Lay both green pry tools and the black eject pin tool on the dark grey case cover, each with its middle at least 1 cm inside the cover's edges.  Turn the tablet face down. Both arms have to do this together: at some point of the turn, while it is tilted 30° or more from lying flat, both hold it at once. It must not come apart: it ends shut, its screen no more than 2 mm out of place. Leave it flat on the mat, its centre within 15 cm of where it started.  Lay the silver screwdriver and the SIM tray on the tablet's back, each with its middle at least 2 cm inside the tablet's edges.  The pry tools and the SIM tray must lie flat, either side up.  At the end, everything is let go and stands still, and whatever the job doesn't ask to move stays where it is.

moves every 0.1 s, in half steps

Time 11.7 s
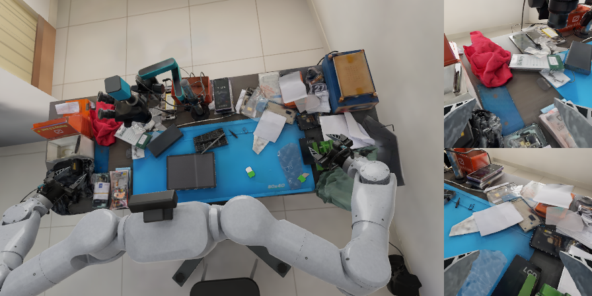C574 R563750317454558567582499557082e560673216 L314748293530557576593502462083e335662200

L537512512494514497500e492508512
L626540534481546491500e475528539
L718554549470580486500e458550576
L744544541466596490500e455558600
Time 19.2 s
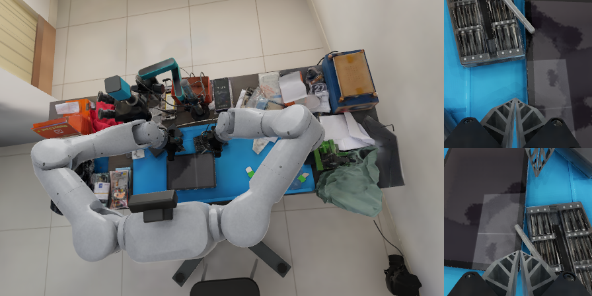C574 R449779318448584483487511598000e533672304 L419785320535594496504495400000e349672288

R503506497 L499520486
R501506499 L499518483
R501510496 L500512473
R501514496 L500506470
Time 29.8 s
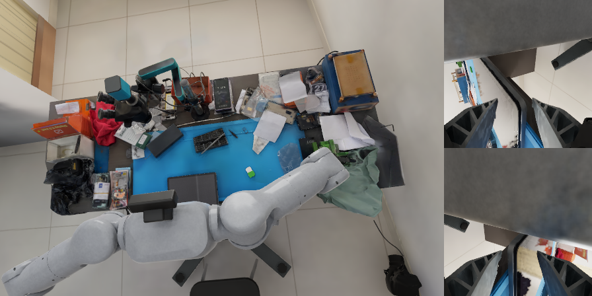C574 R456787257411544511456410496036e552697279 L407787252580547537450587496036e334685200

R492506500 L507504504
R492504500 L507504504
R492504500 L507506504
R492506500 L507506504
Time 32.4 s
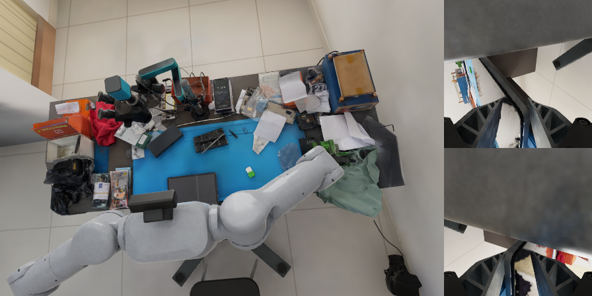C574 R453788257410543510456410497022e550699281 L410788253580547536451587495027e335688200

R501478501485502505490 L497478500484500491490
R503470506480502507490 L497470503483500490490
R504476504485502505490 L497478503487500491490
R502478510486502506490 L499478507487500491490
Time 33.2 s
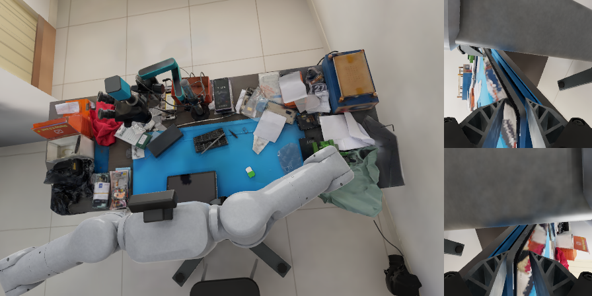C574 R453778259407537501464409521019e554691279 L409778256587542527465590473021e330682208

R500478521483504506490 L495478520485498492490
R501478523483504506490 L497478521485498492490
R501478523485504505490 L497478521484498491490
R501480523485504505490 L497480521485498489490
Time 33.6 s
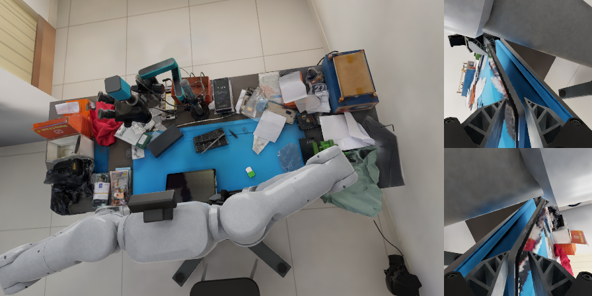C574 R452774263405533499469411533017e555688278 L409774259589538524472588462019e329680211

R500480524486504506490 L495482523487498491490
R501480525486504506490 L495482523485498492490
R501480525485504505490 L496480526485498492490
R501488520492502503490 L495488517491498495490
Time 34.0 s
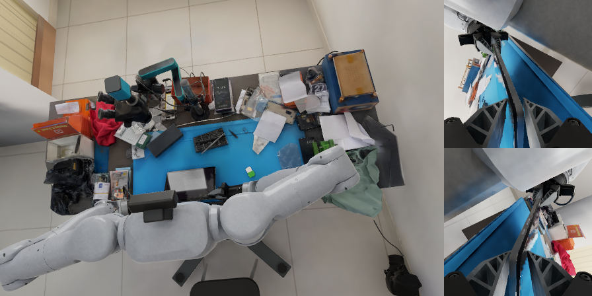C574 R452770267404528498474414544015e556686278 L409770263591535523479585452017e328680213

R499488518492502503490 L495488517491498495490
R500486521486504503490 L495486520487496494490
R501482525485506505490 L496482526485496492490
R501482525485506505490 L495482523485496492490
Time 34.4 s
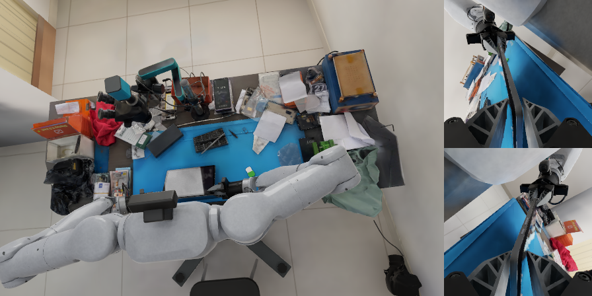C574 R452766271403525497478419554014e556684278 L408766267592531522486581443015e328680215

R501490517492502503490 L495490514491498498490
R501490517492504503490 L495490514490496496490
R501486520486506503490 L497486519484494494490e495494517
R501482525482506505490 L495482523481494491490e494492522
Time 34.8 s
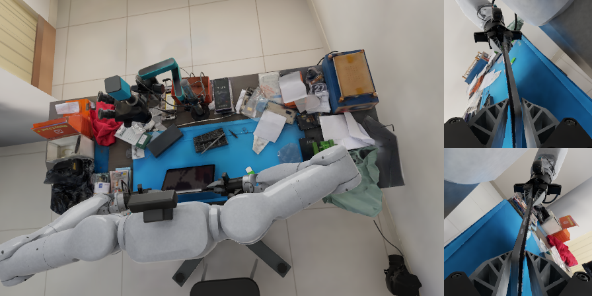C574 R451763274402521498482424563013e557683278 L408763271593529523492576435013e327679217

R501486520486504503490 L496488516487496494490
R501486520486506503490 L496488516487496494490
R502482521482508502490 L497484519481494491490
R501482523480508504490 L495480520481494491490
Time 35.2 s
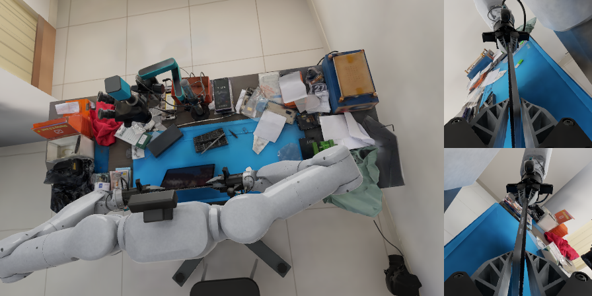C574 R451759278402518499487433573011e557682277 L407760274594526523500567426012e327678219

R502488515487506502490 L496488513488496495490
R502488513486504501490 L495486514486494495490
R501484517479506502491 L497482519478492494490
R502480521479508502491 L497480521478492494491
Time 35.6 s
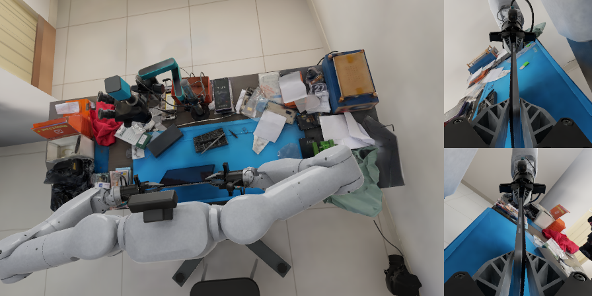C574 R451756282401516501491443582010e557680277 L407756277594525524506557418010e327678218

R502480518476504500491 L497478519476496497491
R501478520472502499491 L495476517473498497492
R501482517477500498491 L495480517480500498492
R501482514476500497491 L495482514474500498492
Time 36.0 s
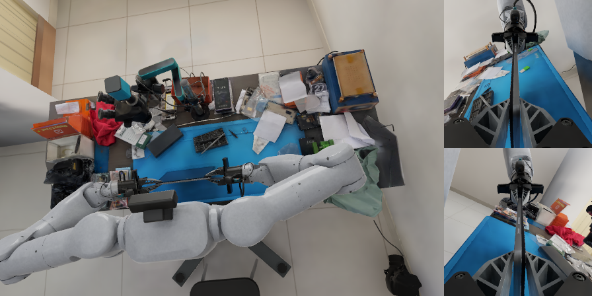C574 R451752284401517499492460591009e557676278 L407752280594526520508540409010e327676218

R501482514467500494491 L496482513466500499492
R502484513464500495491 L496484513464500497492
R503488511466500496491 L498488511464500497492
R502494507464498495492 L497496506462500498492
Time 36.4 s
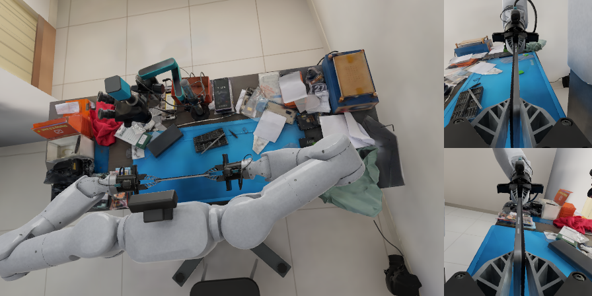C574 R451749286402518494492487599009e554671283 L407749282595528513509514401010e326676221

R502498507463498496491e481484526 L496500504462500498492
R502502504464498495492e487494518 L497502503463500499492
R503504503464500495492 L497504503464500497492
R501508501463500496492 L497508503463500496492
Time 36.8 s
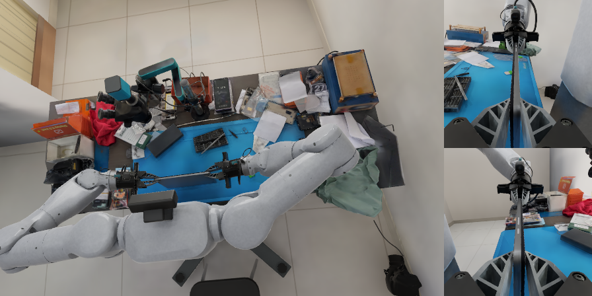C574 R451748287402519489491511599009e550668288 L407749282596528506510489401010e326677225

R501512501463498496492e491512513 L497510503462500498492
R501520501462498495492e499524504 L497516503462502498492
R502522504463500496492 L496520504462502498492
R502528504464500495492 L497526506464502497492
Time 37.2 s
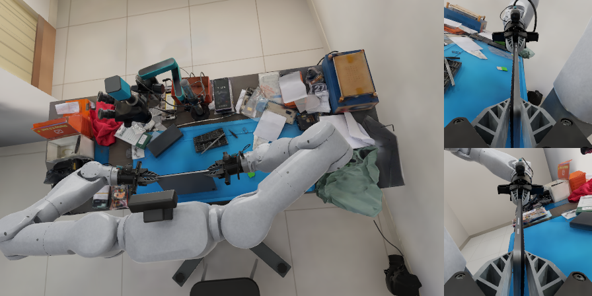C574 R450751288403516483491541591009e548671291 L406751283596526498509460409010e325679234

R502532504464498495492 L497530506464500497492
R503526503477498495492 L497524503476500500492
R502526504480504492492e499518501 L497524506479496502492
R500528508475510488492e501514499 L496526510473490506492
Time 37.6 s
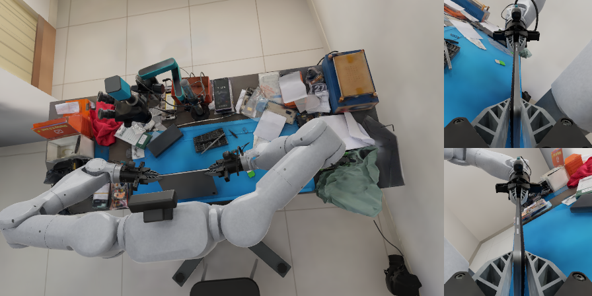C574 R450756290403517482495557582010e545675294 L406756284597525494510443419010e326680241

R502522507481510491491 L496522510479490505492
R502522507483510490491 L495524514482486508504
R501526511479516484491 L495528520478482512500
R500522508484514485490 L495522514482486511490
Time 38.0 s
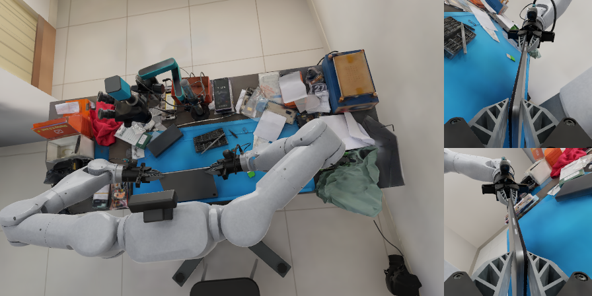C574 R450760292403522487505566575011e545676294 L406760286595530499520433428013e326681242

R502522510484512485506 L498518514484486512500
R502524515481514483500 L495524520479484514500
R502522513485512484500 L495520517482486511495
R502522513484512482507 L497522519482488514500
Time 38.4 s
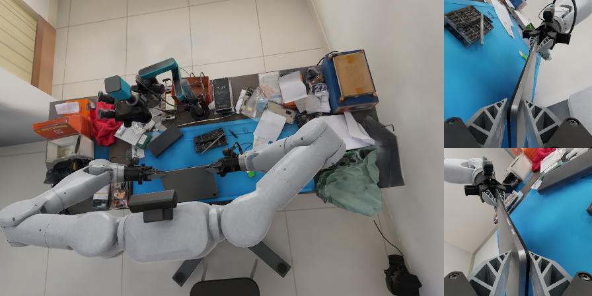C574 R450764295406533494521573565016e545674294 L405764289592538503533426442016e326680242

R502526513481514480500 L497524521480486517500
R502520510485510484500 L497520519485488513500
R502520507484510482508 L497520519485488513500
R502526510479512478500 L495524520478488518500
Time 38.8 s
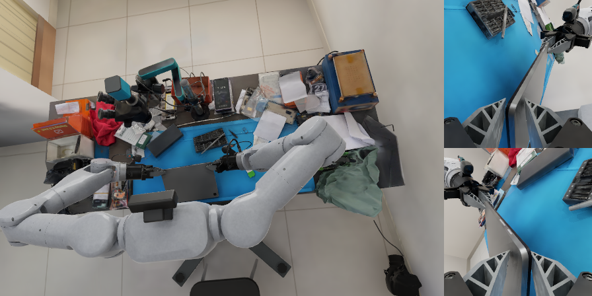C574 R450769298410544497536577553019e544672295 L405769292588548504545422457020e326680243

R500520506485508484500 L498520517484492515500
R500520506485506484507 L498520517487492515508
R500524506479508478500 L497524519481490518500
R499518504484506482500 L498518514484492515500
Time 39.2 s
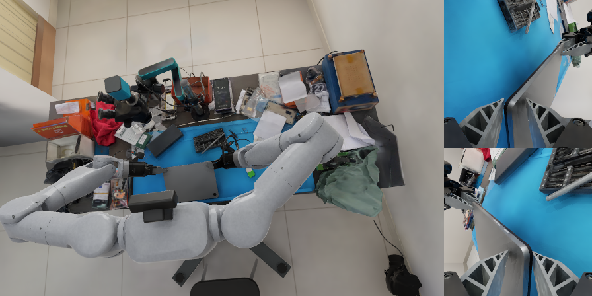C574 R451773300417555497550577540022e542670297 L404774294581558503556423471022e326680245

R499518504486504482507 L501518514484494515508
R499524504482506478500 L501522514478494518500
R499518504486504482500 L503516511485496513500
R497518503486502482507 L503516511485496513500
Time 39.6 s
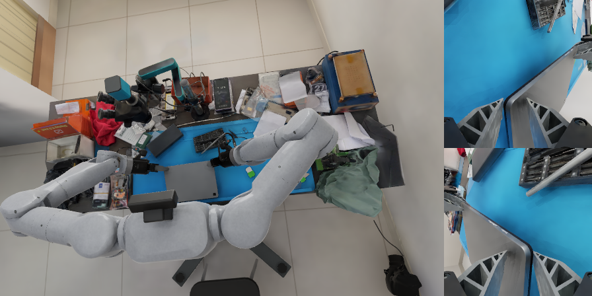C574 R451778302425566494562573529024e539669300 L403778296574567498566427484024e327680250

R499524504482504478500 L502522510478494518500
R497518503486502482500 L503516508484498515500
R496518502487500488500 L505516507486500509508
R496522502481500488500 L505522507480500507500
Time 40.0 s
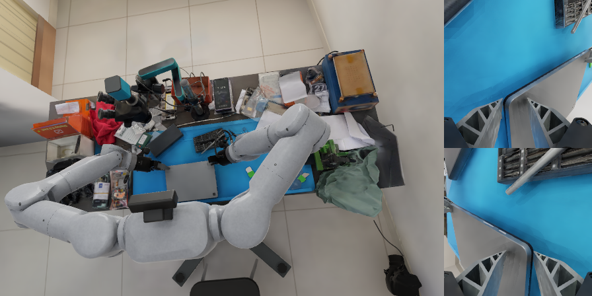C574 R451782303433573488571568519026e534668303 L402783297567574490574432495025e329681256

R499528501480500487500 L506526505479500505500
R506518500490498493514 L500516503487500502514
R513508498 L494506500
R518502498 L486500498
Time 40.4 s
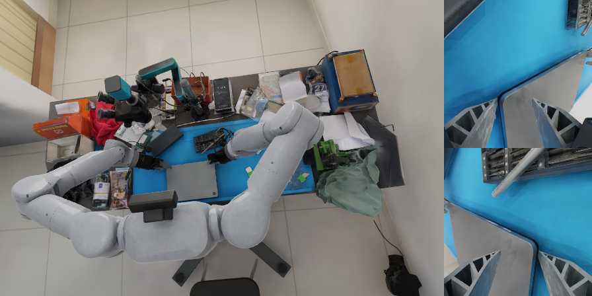C574 R452785303435574483573567515038e531669305 L402784298567573485574432501037e331682261

R528502499499500499493 L476504497500500503495
R528494499 L473494497e497482494
R523482499 L477484495e495478493
R514480499 L486480501
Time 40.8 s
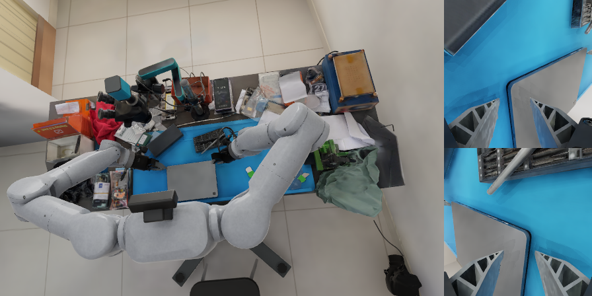C574 R456783304435574483573567515032e534667303 L397783297566574485575434501032e330679259

R510478498499500499507e520486483 L494478500500500500507
R510474495499500499507e522484482 L497474500500500500507
R507470498500500500505 L496470502501500499505
R507470498 L496468502
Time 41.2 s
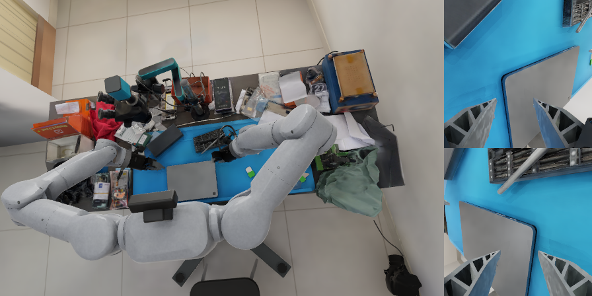C574 R457778304436575483573566515038e537663300 L396778297566574484575433501039e329677256

R508472497 L496468502e497476492
R507476498 L497472503e500476497
R504488498 L499484501
R503496497 L501494501
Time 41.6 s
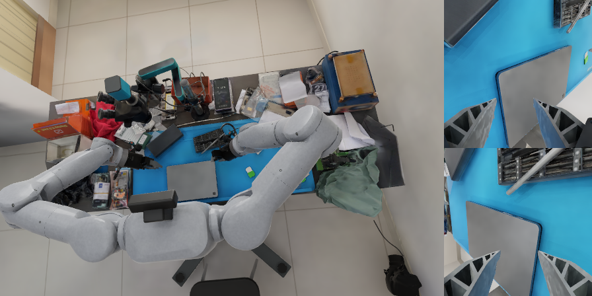C574 R458774304436575483573566515038e539660298 L395774297566574485575433500039e328674255

R503500494
R504502493
R504502493
R504502496
R503500497
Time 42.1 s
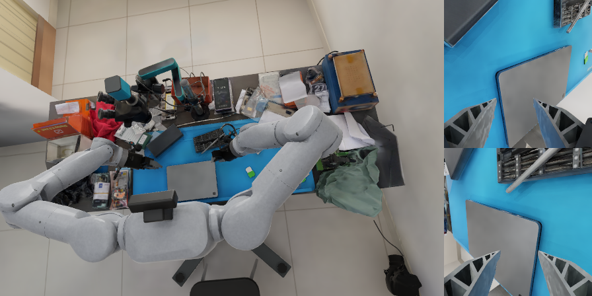C574 R458774304436575483573566515038e539660298 L395774297566574485575433500039e328674255

hold
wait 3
L500498503500496500500e498502493
L493494507501482496500e490510466
L477488517501464493500e484518429
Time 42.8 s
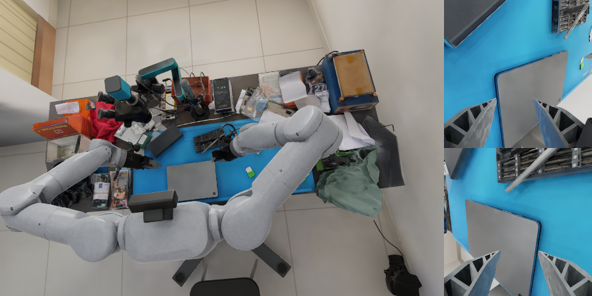C574 R458774303436575483573566514038e539660298 L394773298568572491573432507039e327675250

L451486521500448492500e482520397
L423482516500438494500e488514376
L393480505499434499500e499500364
L375476492497436503500e509486368
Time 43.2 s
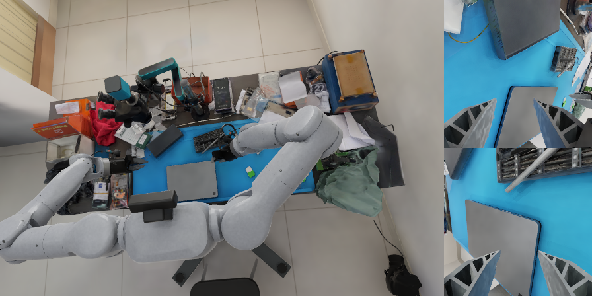C574 R458774303436575483573566514038e539660298 L378769301569570520561430536039e326677228

L373476482498444509500e519476384
L393476478498456509500e521474408
L430484482497472506500e516480444
L470494492499488504500e507490477
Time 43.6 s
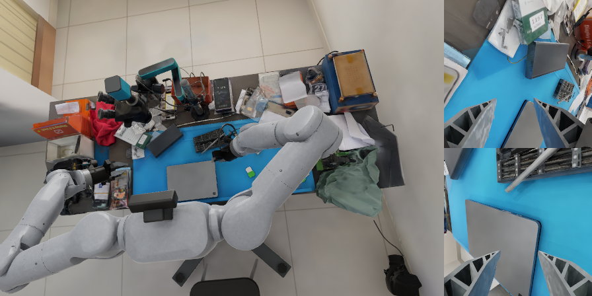C574 R458774303436575483573566514038e539660298 L360765298558573535552433553039e329673212

L494498497
hold
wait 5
R500502497e499500501
R503502494503494500500e499500501
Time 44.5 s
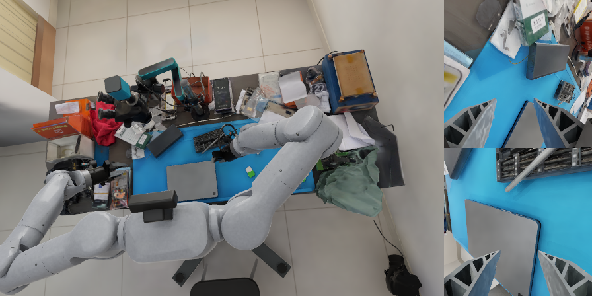C574 R459774303436575482573566515038e539660298 L360765298557574536552433553039e329673211

R504502490507488498500e497498503
R505502486510482498500e494494503
R506504481511476497500e493492505
R509504478514472497500e492492503
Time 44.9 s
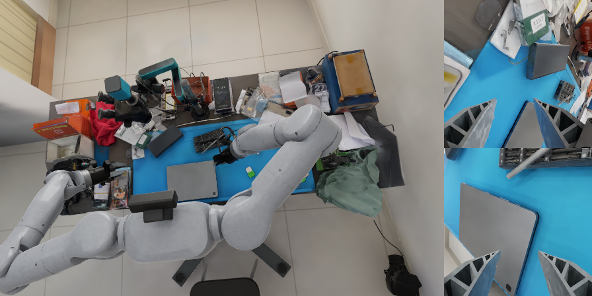C574 R460775300441578479571563531038e538659298 L360765298557574536552433553039e329672211

R512504475517468496500e492488503
R514504475520464496500e490486505
R516504474521458495500e489486503
R517504475522456496500e489484503
